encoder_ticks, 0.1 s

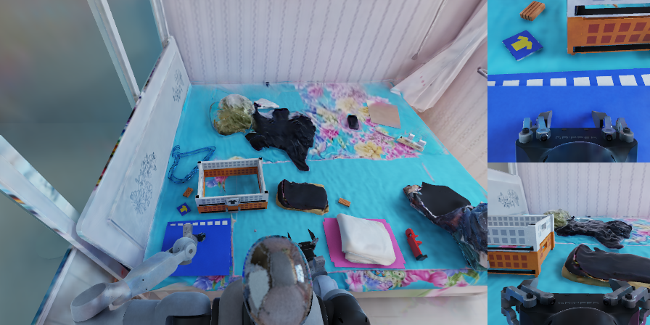R joints -99 80 35 129 11 -13 -5, 419 -211 131, 96 15 -24, 15 -99 -1, 103. L joints 36 -18 25 -116 -95 20 -43, 469 311 20, 61 0 -79, -1 -100 0, 60. Camera -120 66 1236, 67 -1 -74, -2 -100 0
927,2955,2443,3518,2168,1900,1987,103,2457,1848,2330,726,968,2276,1556,60

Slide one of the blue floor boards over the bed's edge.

927,2955,2443,3518,2168,1900,1987,103,2433,1837,2321,736,946,2312,1548,60
